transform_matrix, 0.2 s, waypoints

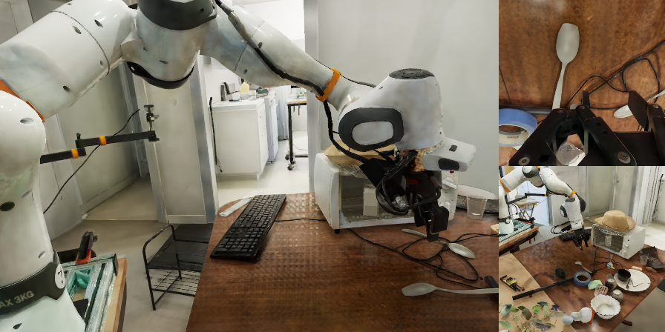R 748 37 135, 25 8 -96, 26 96 15, 50. Camera 241 -475 489, 23 93 -28, 96 -26 -8
matrix: -0.932 0.257 0.254 0.748 0.285 0.955 0.081 0.037 -0.222 0.148 -0.964 0.135; gripper: 0.050

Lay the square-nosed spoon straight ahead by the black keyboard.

matrix: -0.912 0.382 0.148 0.743 0.388 0.921 0.013 0.003 -0.131 0.069 -0.989 0.129
